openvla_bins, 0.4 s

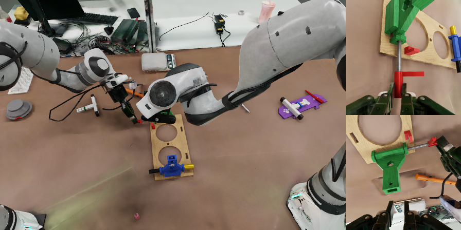R -49 -75 915, -6 -5 100, -99 -11 -7, 20. L -177 25 1032, 48 85 22, 10 19 -98, 15. Camera 857, 0 -62 -79

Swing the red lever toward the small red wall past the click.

156 123 137 98 139 177 52 128 128 128 128 128 128 0
